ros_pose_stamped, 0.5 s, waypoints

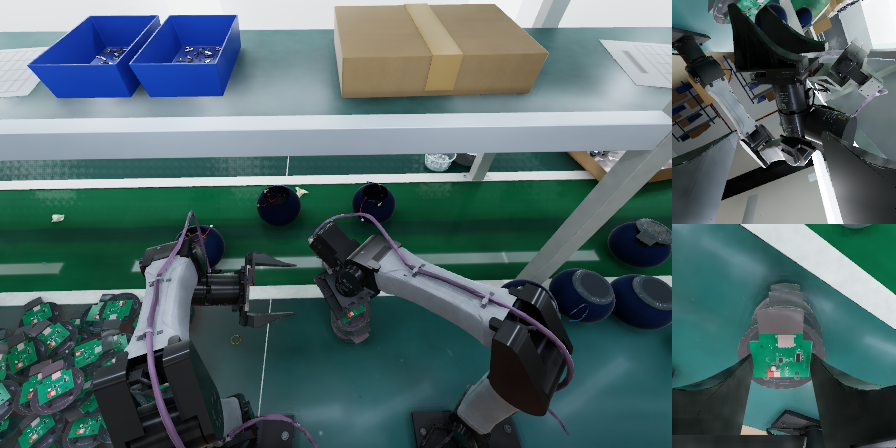R 237 3 114, 28 15 -95, 51 -86 1, 57. L 213 126 242, 19 -90 -40, 89 -2 46, 86. Camera -83 44 799, 63 -2 -77, -3 -100 0
right_pose: {position: {x: 0.2366, y: 0.0028, z: 0.1135}, orientation: {x: -0.951, y: -0.263, z: -0.159, w: 0.037}}
right_gripper: {position: 0.0573}
left_pose: {position: {x: 0.2126, y: 0.1259, z: 0.2419}, orientation: {x: 0.677, y: 0.490, z: -0.223, w: 0.502}}
left_gripper: {position: 0.0861}

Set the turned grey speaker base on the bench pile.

right_pose: {position: {x: 0.2418, y: 0.0034, z: 0.1055}, orientation: {x: -0.953, y: -0.259, z: -0.151, w: 0.035}}
right_gripper: {position: 0.0805}
left_gripper: {position: 0.0867}
